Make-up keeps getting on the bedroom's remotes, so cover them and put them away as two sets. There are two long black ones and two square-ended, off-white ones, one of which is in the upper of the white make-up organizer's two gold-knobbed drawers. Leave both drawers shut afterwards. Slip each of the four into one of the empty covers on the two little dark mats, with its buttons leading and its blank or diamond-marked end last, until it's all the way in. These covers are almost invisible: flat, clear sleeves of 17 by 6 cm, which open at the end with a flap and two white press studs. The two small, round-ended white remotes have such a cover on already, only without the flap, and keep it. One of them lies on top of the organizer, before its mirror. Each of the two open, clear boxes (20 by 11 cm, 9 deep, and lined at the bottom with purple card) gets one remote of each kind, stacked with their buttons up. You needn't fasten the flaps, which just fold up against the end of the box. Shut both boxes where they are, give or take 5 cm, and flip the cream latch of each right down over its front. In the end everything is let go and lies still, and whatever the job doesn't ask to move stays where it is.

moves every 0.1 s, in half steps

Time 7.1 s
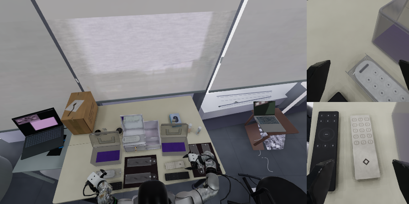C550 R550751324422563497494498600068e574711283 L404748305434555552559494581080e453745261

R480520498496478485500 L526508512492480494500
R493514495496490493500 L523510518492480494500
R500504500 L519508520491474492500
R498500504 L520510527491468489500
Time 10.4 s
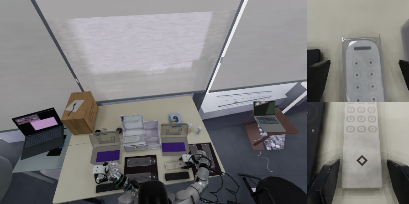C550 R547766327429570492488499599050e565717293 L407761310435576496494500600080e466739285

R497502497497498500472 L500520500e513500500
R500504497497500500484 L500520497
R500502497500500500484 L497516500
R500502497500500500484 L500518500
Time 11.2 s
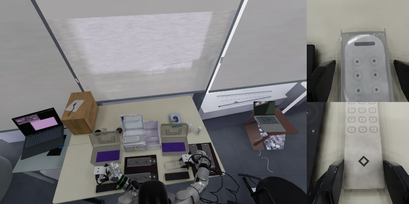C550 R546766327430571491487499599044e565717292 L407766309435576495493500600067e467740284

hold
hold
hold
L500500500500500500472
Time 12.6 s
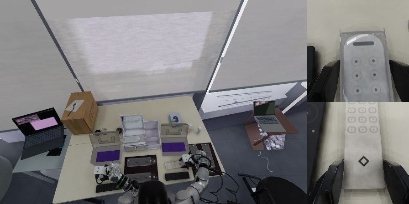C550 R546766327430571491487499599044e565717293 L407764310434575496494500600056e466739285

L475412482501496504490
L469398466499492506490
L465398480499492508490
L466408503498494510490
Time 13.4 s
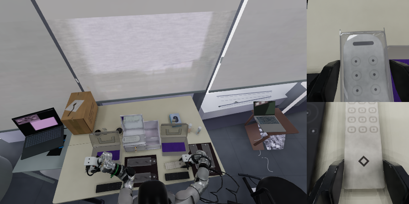C550 R546766327430571491487499599044e565717293 L399737316430571494491499600056e459724300

L505484553502506499490
L514488567506506498490
L517486580507508496490e515458524
L513488559506506498490e514464520
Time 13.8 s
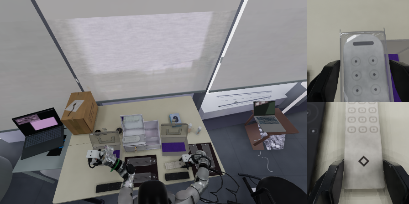C550 R546766327430570491487499599044e565717293 L401735326432573499495497600056e460719303

L507500546
L502506540503502497490
L503506544506504498490
L502500537506502498490
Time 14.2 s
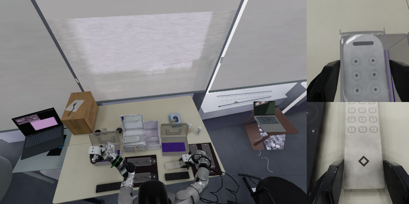C550 R546766327430570491487499599044e565717293 L402738332433574500496497600056e460716304

L504500533
L503496529504502499490
L502496524
L501494523
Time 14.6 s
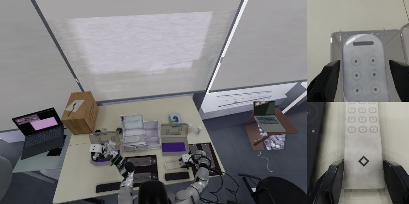C550 R546766327430570491487499599044e565717293 L402739336434575500497497600056e459715305

L502494524506502501490
L501494523506502501490
L501492517
L499490511
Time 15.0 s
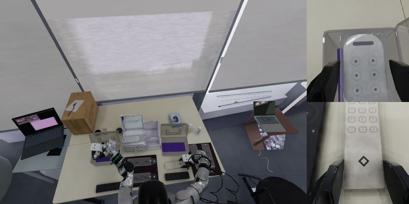C550 R546766327430570491487499599044e565717293 L402740338434575501497496600056e458714305

L501488510
L501488507
L501486507
L501486507
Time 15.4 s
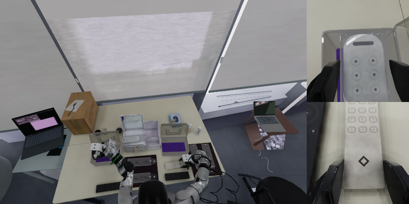C550 R546766327430570491487499599044e565717293 L402739339434575502497495600056e458714305

L499490506
L500496503
hold
hold
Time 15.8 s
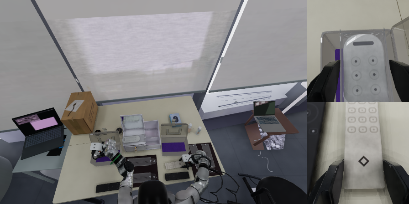C550 R546766327430570491487499599044e565717293 L402739339434575503497494600056e458714305

L498510501
L496520501
L496542498501500502490
L497560497
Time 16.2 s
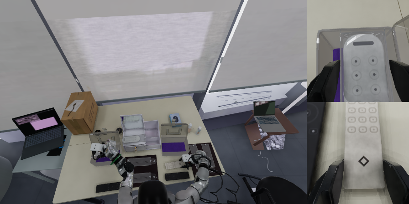C550 R546766327430570491487499599044e565717293 L402743339433574503498494600056e458716304

L499574498503502500490
L500578503
L501584504
L500584503
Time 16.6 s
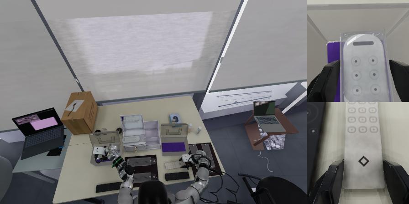C550 R546766327430570491487499599044e565717293 L402756340433574505499493600056e458721301

L500568500
L499550496
L499526496
L498516494
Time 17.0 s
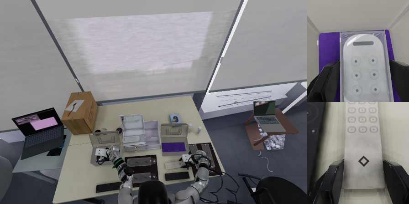C550 R546766327430570491487499599044e565717293 L402763340433574505500492600056e457723300

L498508494502498499514
L498506494502498499506
L498506494
L499508493
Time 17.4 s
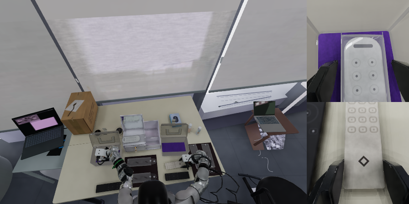C550 R546766327430570491487499599044e565717293 L402763340433574506499491600062e457724300

L499508493
L499506496
L500504497
L500482497
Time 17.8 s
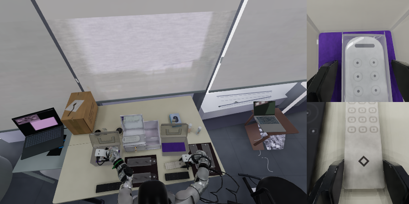C550 R546766327430570491487499599044e565717293 L402764340433574506499491600062e457723300

L499458498
L497426500500500503500
L495404504
L494394499
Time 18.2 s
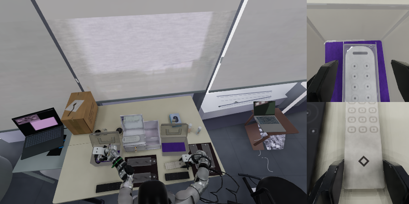C550 R546766327430570491487499599044e565717293 L401752340433574506499491600062e458721302

L491394492499504506500
L487416482499518511500
L489440481498532517500
L495462488498540520500
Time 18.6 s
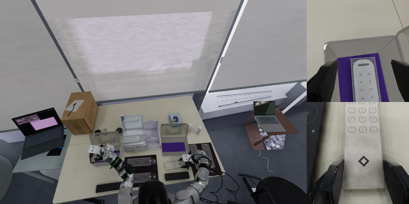C550 R546766327430570491487499599044e565717293 L399740336430570511509493599062e458720302

L501474502499544521500
L506480511502546522500
L507482515504546520500
L508484516507546520500
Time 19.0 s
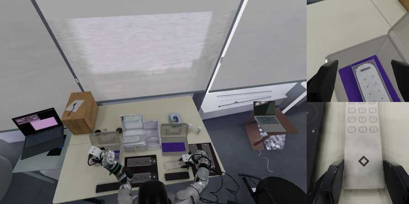C550 R546766327430570491487499599044e565717293 L398738335427562529534496594062e455727297

L510486518508546519500
L511488517508546516500
L514488517510544515500
L519492513512544514505
